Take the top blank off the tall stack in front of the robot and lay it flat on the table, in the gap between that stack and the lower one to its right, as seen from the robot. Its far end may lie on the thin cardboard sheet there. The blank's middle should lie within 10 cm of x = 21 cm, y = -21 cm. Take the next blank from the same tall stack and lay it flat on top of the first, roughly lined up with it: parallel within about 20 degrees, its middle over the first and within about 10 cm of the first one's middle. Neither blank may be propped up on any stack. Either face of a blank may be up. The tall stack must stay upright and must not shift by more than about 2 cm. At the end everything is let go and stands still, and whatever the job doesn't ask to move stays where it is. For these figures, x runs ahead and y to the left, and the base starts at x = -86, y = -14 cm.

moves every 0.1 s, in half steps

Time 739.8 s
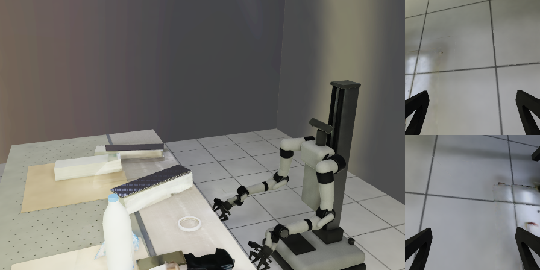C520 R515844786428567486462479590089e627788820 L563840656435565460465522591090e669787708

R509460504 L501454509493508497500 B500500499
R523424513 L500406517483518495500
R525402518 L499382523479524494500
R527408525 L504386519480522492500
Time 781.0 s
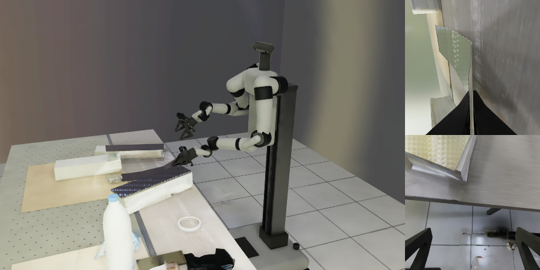C520 R459701787428568486462478590089e561670836 L457715707415542468540591514002e571669693

L504508501
L502504501
hold
hold
hold
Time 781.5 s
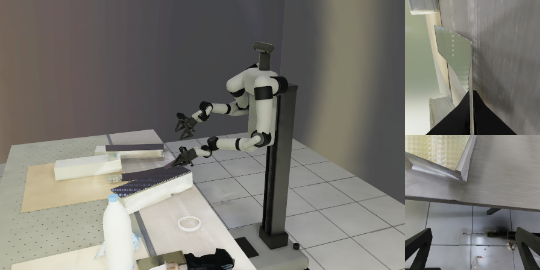C520 R459701787428568486462478590089e561670836 L457716708415543469540590514002e571669693

hold
hold
L501494498502500501540
L501488498502500501540
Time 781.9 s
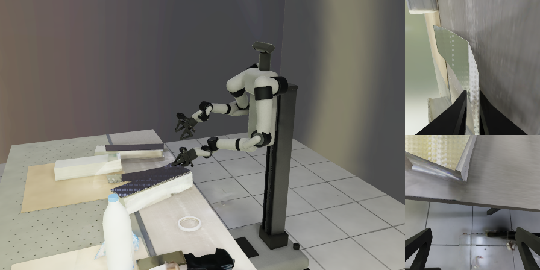C520 R459701787428568486462478590089e561670836 L457716707415543469540590515021e571670693

L517484505500500500540
L534478511498500499540
L555478519499500497540
L566478517499498497532
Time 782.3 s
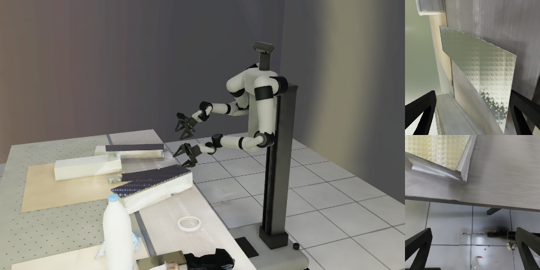C520 R459701787428568486462478590089e561670836 L462712710415542469539591515074e574669691

L559482514499498497516
L552458493503498488505
L550428470505496481500
L533424442505488483500
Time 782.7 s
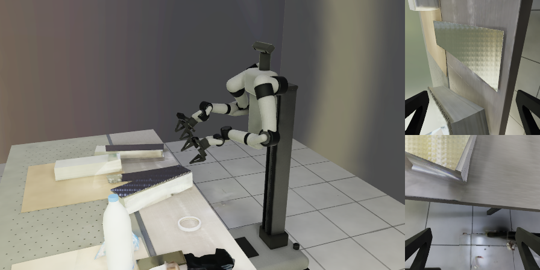C520 R459701787428568486462478590089e561670836 L475705712419550470547586519090e579664682

L519446424505482483500
L516478444504486484500
L516486442506482485500
L515488433509476482500
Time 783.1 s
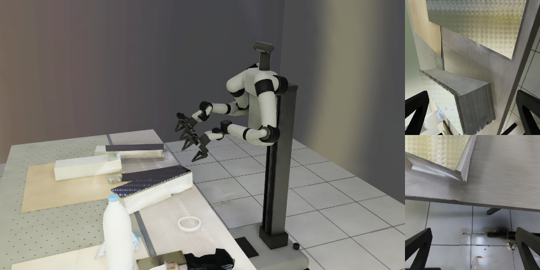C520 R459701787428568486462478590089e561670836 L479698699430561463553579530090e577656674

L509486445505482487500
L504484446504484489500
L511494440511478483500
L509494445507482488500
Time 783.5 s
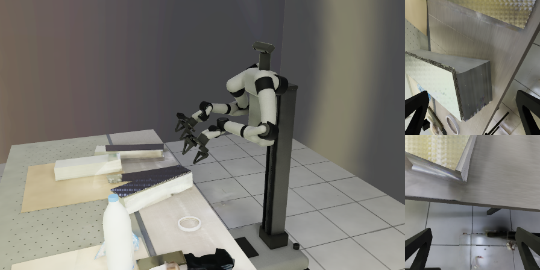C520 R459701787428568486462478590089e561670836 L480696687441569457556572541090e575652671

L498488444506484491500
L504502441510482487500
L504502439509482488500e501492492
L495506453505488493500e502504501
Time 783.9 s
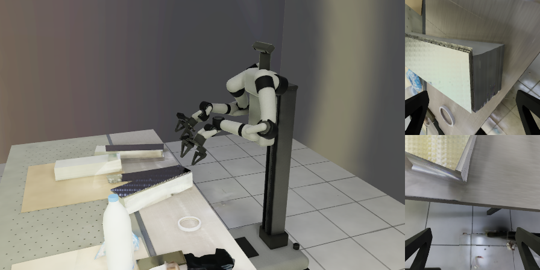C520 R459701787428568486462478590089e561670836 L478695676450574455555567550090e574650669

L489514468504494495500
L490524481504498495500
L490516487
L493510491
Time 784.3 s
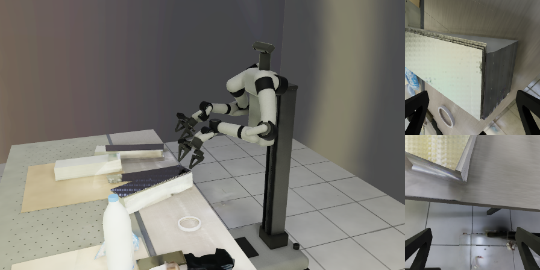C520 R459701787428568486462478590089e561670836 L476698671452576455555566552090e574652670

L495510491501498496500
L493508491
L491504490e501512509
L491500490e503514510
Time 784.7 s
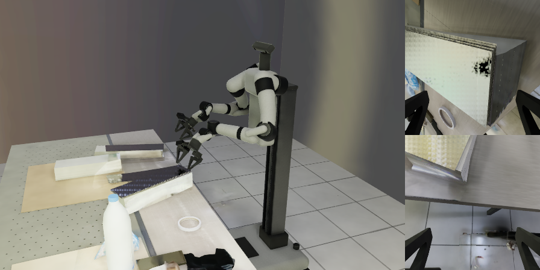C520 R459701787428568486462478590089e561670836 L474699669453576455555565552090e573653671

L498510495503498497500
L502512501
hold
hold
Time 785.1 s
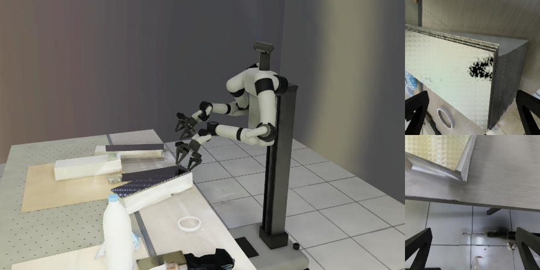C520 R459701787428568486462478590089e561670836 L474700668454576455555565553090e573654672

hold
hold
hold
hold
L497520501
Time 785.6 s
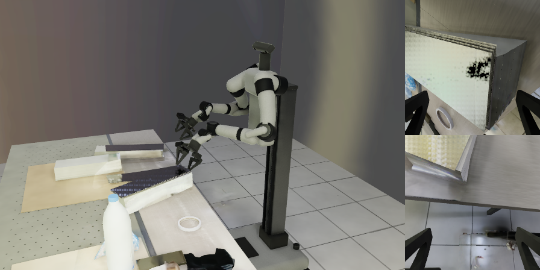C520 R459701787428568486462478590089e561670836 L474700668454577455555564554090e573654672

L495542502500502500500
L499550502
L503544503
L500522500
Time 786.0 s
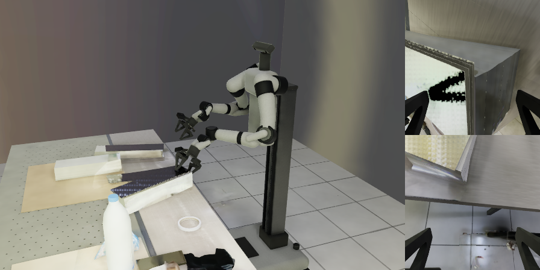C520 R459701787428568486462478590089e561670836 L473708668454577456555564553090e574659676

L502516501
L510516506
L515514510
L527512519
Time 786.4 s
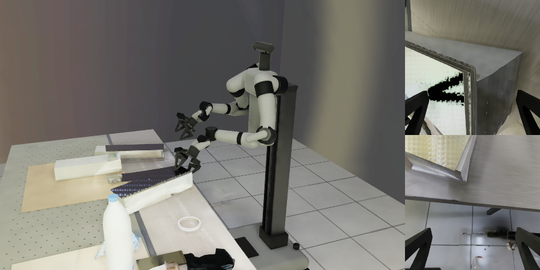C520 R459701787428568486462478590089e561670836 L473708669453576455554565553090e575660676

L536512529
L535516525
L529514518
L528512515e519510505
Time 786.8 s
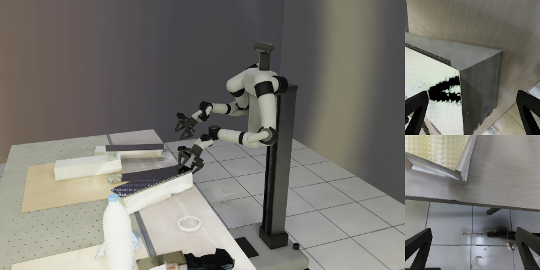C520 R459701787428568486462478590089e561670836 L476708673452576455555565552090e577660676

L528512515e520512508
L526514515
L525512514
L525512514
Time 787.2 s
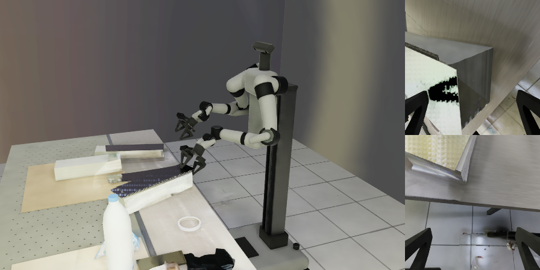C520 R459701787428568486462478590089e561670836 L478708675452576455554566552090e578661677

L525512514
L520512510
L515512506
L514512503
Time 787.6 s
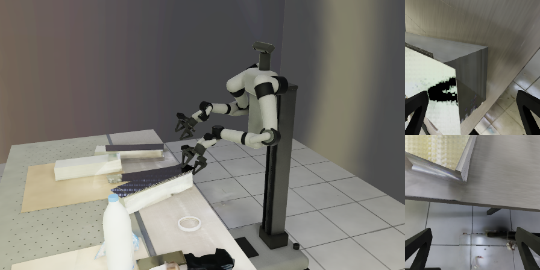C520 R459701787428568486462478590089e561670836 L480708676452576455554565552090e579662677

L513512505e510506506
L514512503
L513512505
L509510504
